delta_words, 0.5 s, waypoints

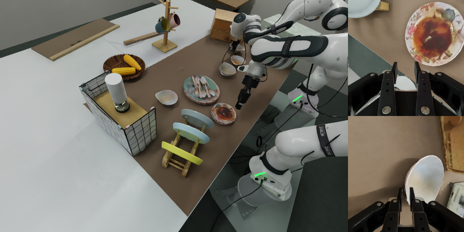R 586 676 1214, 37 83 43, 52 -56 64, 16. L 414 603 523, -21 83 -52, 32 56 77, 33. Camera 723, 9 81 58, 99 -11 0

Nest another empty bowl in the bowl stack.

R left 3 up 9 away 3 ccw 1 tipleft 1 close 16 L right 0 ccw 1 close 1
